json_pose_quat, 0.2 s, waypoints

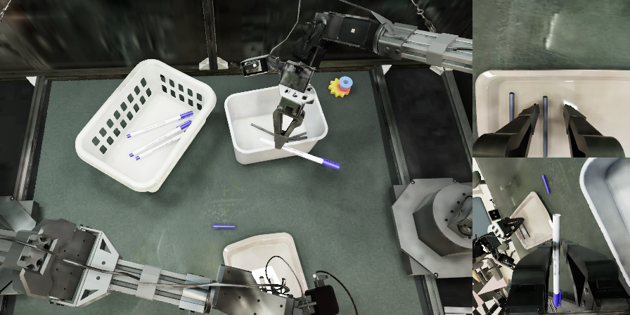R 148 -128 160, -57 34 -74, 67 -33 -67, 8. L -148 -80 16, 0 1 -100, 98 19 0, 26. Camera -154 -27 796, 40 -2 -92, -5 -100 1
{"right": {"position": [0.148, -0.128, 0.160], "rotation": [0.316, -0.798, -0.486, 0.168], "gripper": 0.008}, "left": {"position": [-0.148, -0.080, 0.016], "rotation": [0.003, -0.637, -0.771, -0.004], "gripper": 0.026}}

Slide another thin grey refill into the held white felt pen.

{"right": {"position": [0.143, -0.120, 0.160], "rotation": [0.294, -0.792, -0.514, 0.149], "gripper": 0.000}, "left": {"position": [-0.150, -0.079, 0.019], "rotation": [0.002, -0.639, -0.769, -0.004]}}
